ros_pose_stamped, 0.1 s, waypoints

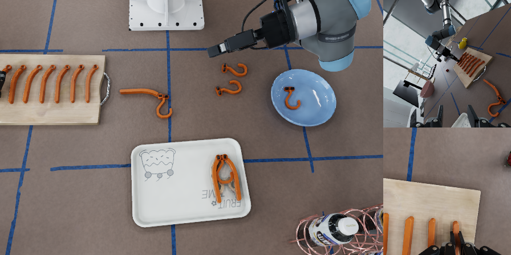R 372 -501 33, 0 0 -100, 7 -100 0, 10. L 419 99 262, 12 -93 -35, -58 22 -79, 44. Camera 857 -12 814, -41 8 -91, 7 100 6
right_pose: {position: {x: 0.3723, y: -0.5006, z: 0.0331}, orientation: {x: -0.999, y: -0.034, z: -0.001, w: 0.001}}
right_gripper: {position: 0.0098}
left_pose: {position: {x: 0.4186, y: 0.0993, z: 0.2618}, orientation: {x: 0.282, y: -0.772, z: 0.555, w: 0.126}}
left_gripper: {position: 0.0441}

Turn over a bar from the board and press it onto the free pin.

right_pose: {position: {x: 0.3730, y: -0.4906, z: 0.0731}, orientation: {x: -1.000, y: -0.029, z: -0.001, w: -0.001}}
right_gripper: {position: 0.0000}
left_pose: {position: {x: 0.4096, y: 0.0538, z: 0.3038}, orientation: {x: 0.293, y: -0.642, z: 0.642, w: 0.300}}
left_gripper: {position: 0.0436}
